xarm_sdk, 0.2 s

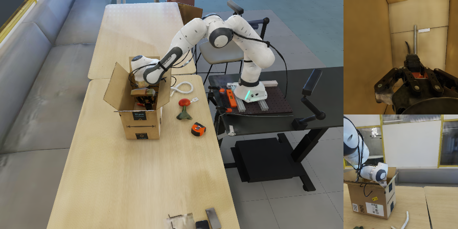R 668 95 78, -13 19 -97, 97 -17 -16, 36. Camera 578 1097 1104, -4 -67 -74, -100 6 0
arm.set_servo_cartesian([668.2, 94.7, 77.7, -170.8, -9.5, 78.7])
arm.set_gripper_position(348)

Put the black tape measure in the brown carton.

arm.set_servo_cartesian([665.6, 97.6, 67.9, -171.9, -10.1, 78.3])
arm.set_gripper_position(4)
